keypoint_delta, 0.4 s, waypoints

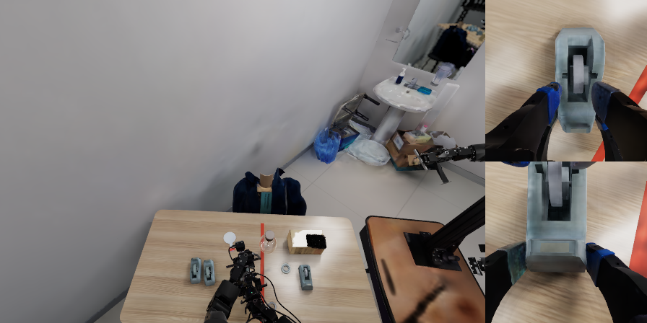R 11 1250 372, -20 63 76, 97 -1 26, 46. L -6 1205 422, -6 98 20, 97 1 25, 28. Camera 1278, 0 73 69, 100 1 0

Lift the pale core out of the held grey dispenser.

R500500500542504508457504485 L503508501478500492527501505
